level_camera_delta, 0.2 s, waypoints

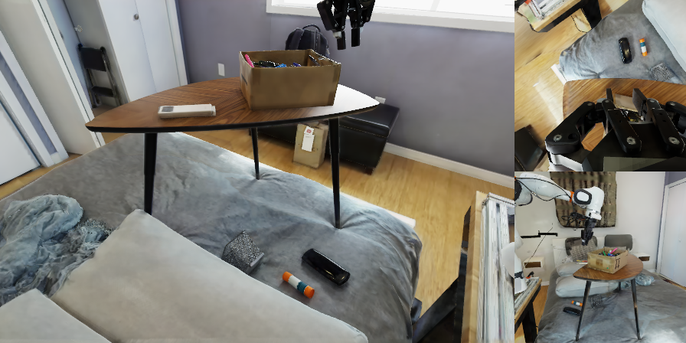R 210 97 633, 20 96 -17, -91 13 -38, 31. Camera 259, 1 59 80, 100 -1 0

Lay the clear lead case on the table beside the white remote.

R476499529500510495501
